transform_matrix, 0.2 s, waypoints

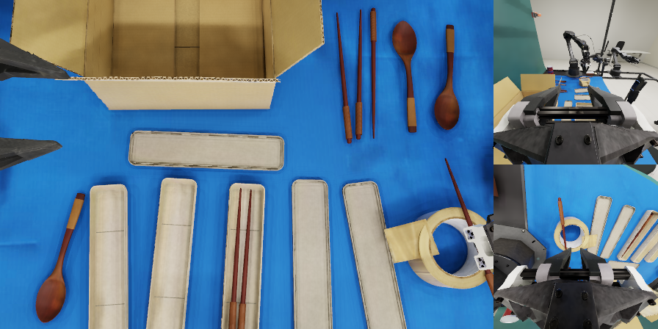R -104 -293 130, -10 16 -98, -24 95 18, 16. L -3 180 298, -1 -100 -1, -100 1 3, 61. Camera -135 12 681, 21 -2 -98, 1 -100 2
right matrix: -0.964 -0.244 -0.103 -0.104 -0.258 0.953 0.158 -0.293 0.059 0.179 -0.982 0.130; gripper: 0.016
left matrix: 0.034 -0.999 -0.010 -0.003 -0.014 0.009 -1.000 0.180 0.999 0.034 -0.014 0.298; gripper: 0.061

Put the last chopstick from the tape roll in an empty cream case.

right matrix: -0.966 -0.239 -0.094 -0.103 -0.251 0.957 0.142 -0.304 0.056 0.161 -0.985 0.122
left matrix: 0.037 -0.999 -0.010 -0.003 -0.014 0.010 -1.000 0.179 0.999 0.037 -0.014 0.299
